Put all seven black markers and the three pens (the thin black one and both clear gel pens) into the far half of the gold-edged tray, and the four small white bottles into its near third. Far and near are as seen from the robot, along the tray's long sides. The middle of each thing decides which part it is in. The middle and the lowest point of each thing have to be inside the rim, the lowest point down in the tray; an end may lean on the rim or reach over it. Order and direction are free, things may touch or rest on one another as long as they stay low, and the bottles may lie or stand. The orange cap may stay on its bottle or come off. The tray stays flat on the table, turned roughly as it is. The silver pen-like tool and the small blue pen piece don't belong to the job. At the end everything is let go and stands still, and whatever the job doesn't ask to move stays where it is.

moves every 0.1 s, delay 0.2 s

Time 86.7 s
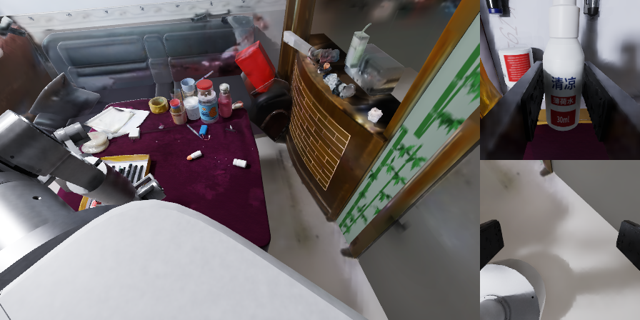C549 R630708254524590536582502442093e578658158 L358704367500600500600500509027e418650325 E534549

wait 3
L501506499
L502512498
L502509498
L501509499
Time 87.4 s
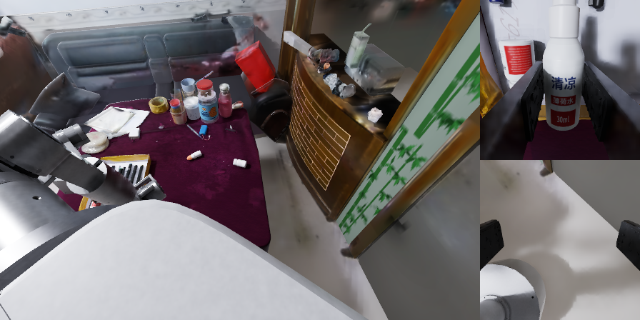C549 R630708254524590536582502442093e578658158 L358706366500600500600500509027e419650325 E534549

L500512500
L500514500
L500514500
L500514500
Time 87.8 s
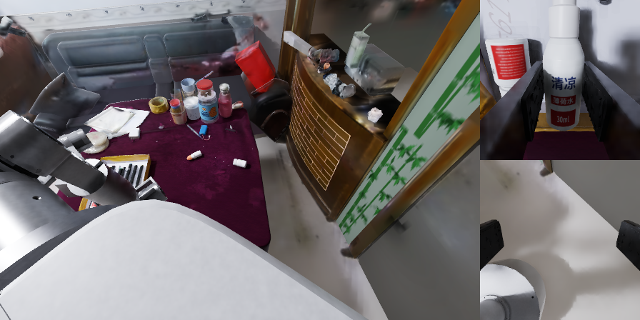C549 R630708254524590536582502442093e578658158 L358711366500600500600500509027e420651323 E534549

L500510500
L500506500
L500502500500500500514
L500500500500500500509
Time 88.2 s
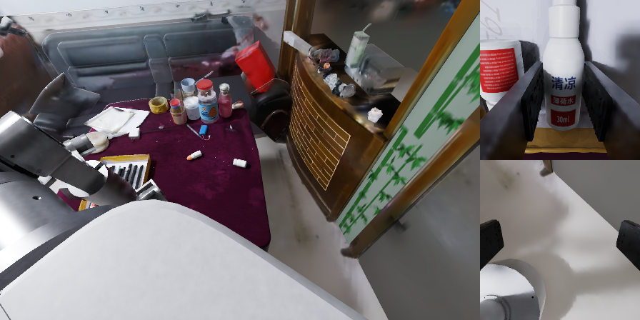C549 R630708254524590536582502442093e578658158 L358715366500600500600500509027e420652322 E534549

L500494501
L500488500
L500486500
L500486500
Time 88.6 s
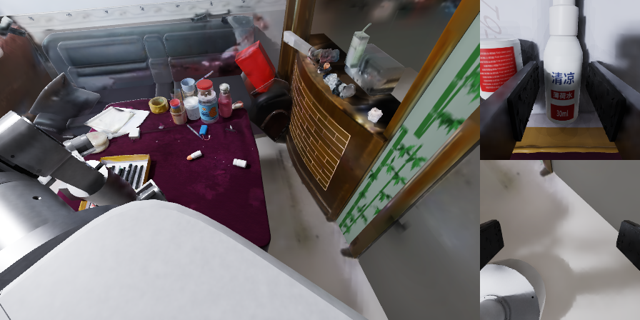C549 R630708254524590536582502442093e578658158 L358713365500600500600500509037e420651322 E534549

L500487500
L500487500
L500490501
L500490501501500500517
